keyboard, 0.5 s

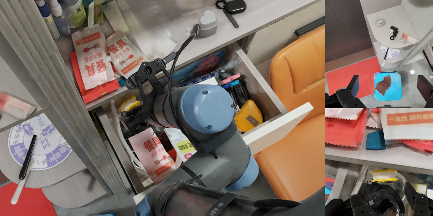R -54 748 328, -43 83 37, 76 10 65, 61. L -409 247 10, -11 86 49, 98 2 17, 88. Camera 891, 0 92 40, 100 0 0

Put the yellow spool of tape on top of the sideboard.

R> a11 f22 w10
